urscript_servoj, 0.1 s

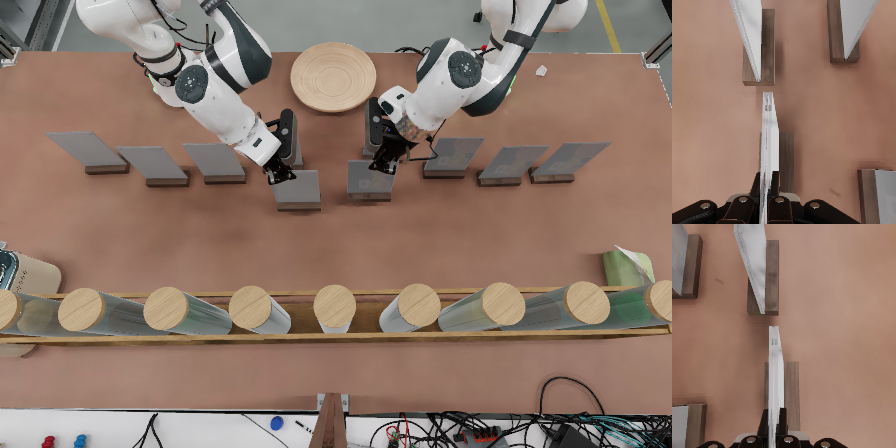R joints 25 5 15 -126 25 144 -70, 432 -100 224, 1 38 -93, 100 2 2, 7. L joints -15 1 -28 -132 -26 146 67, 402 113 221, 1 -37 -93, -100 0 -1, 7. Camera 874 19 1046, -35 0 -94, -1 100 0
servoj([0.4418, 0.0952, 0.2539, -2.1948, 0.4380, 2.5091, -1.2156]) # right
rq_move(235) # right
servoj([-0.2671, 0.0200, -0.4821, -2.3124, -0.4456, 2.5507, 1.1750]) # left
rq_move(234) # left

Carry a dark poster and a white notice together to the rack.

servoj([0.4234, 0.2157, 0.2336, -2.0435, 0.3968, 2.4465, -1.2117]) # right
rq_move(253) # right
servoj([-0.2455, 0.1344, -0.4540, -2.1862, -0.3885, 2.5182, 1.1776]) # left
rq_move(255) # left
